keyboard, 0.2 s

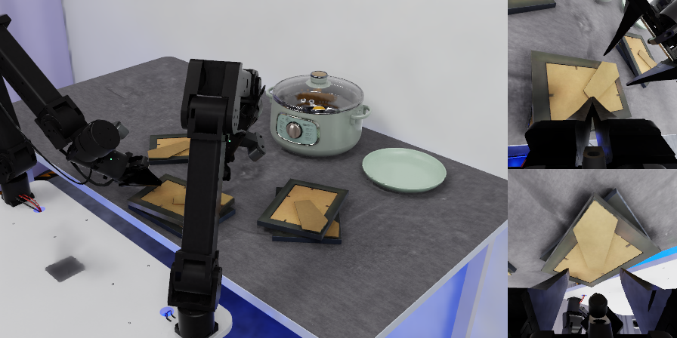R -109 691 1136, -49 87 -3, 10 3 -99, 66. L -206 691 1121, 75 59 29, 63 -51 -59, 0. Camera 772, 0 50 86, 100 -1 0

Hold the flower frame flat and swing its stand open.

R> f2
